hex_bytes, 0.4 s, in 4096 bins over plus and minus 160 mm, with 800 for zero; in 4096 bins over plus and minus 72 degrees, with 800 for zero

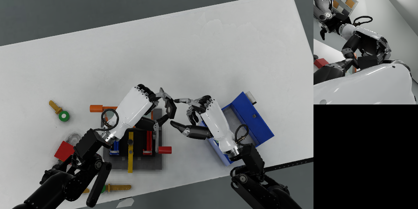R 46 988 235, -99 -4 13, 13 -61 79, 52, tips -18 110 203, -17 183 218, -32 110 174, -53 115 167, -72 125 156. L 32 993 248, 96 26 1, 16 -62 77, 36, tips 30 110 190, 32 182 200, 39 126 148, 60 131 142, 81 134 135. Camera 1276, 0 97 25, 100 0 0

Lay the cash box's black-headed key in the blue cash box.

8097FE8277FF7F07FF596800800800800800800800800800800800800800800800800800800800800800FFF800800800800800800800800800800800800800800800
